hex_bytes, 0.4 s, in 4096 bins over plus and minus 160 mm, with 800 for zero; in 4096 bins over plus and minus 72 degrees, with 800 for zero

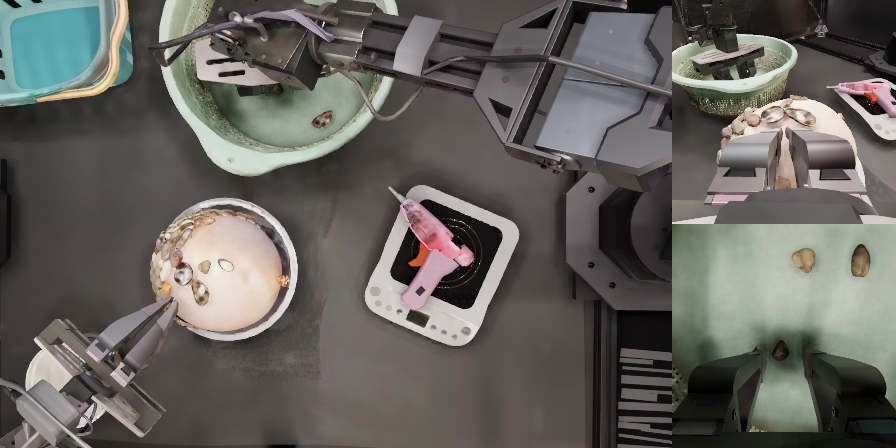R -129 672 160, -3 100 -1, 100 3 9, 30. L -226 535 -107, 63 27 72, 75 0 -66, 2. Camera 689, -8 100 -3, 100 8 0

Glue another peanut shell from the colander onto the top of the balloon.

8007FA7F480B803802E1B81980C8008008007FBF4F
